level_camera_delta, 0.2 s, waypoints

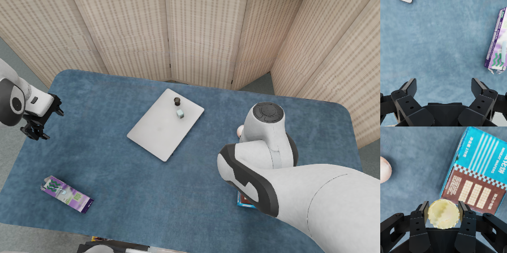R 201 777 238, 7 100 -6, 22 -7 -97, 45. L -470 695 341, 0 100 0, -29 0 -96, 85. Camera 897, 0 90 44, 100 0 0

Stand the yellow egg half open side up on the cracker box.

R597497426506494507460 L500499499500500500501
